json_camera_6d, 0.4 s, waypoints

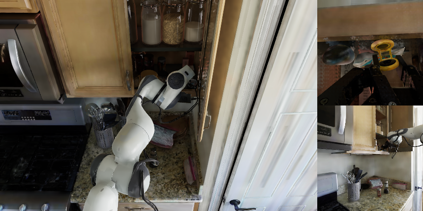R 107 -130 1313, 10 -8 99, -99 -8 10, 31. Camera 1290, 0 -77 -64
{"arm": {"position": [0.107, -0.130, 1.313], "rotation": [-0.073, 0.993, 0.090, -0.992, -0.082, 0.096], "gripper": 0.031}}

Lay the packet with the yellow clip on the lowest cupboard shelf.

{"arm": {"position": [0.107, -0.131, 1.312], "rotation": [-0.072, 0.993, 0.091, -0.992, -0.081, 0.093], "gripper": 0.050}}
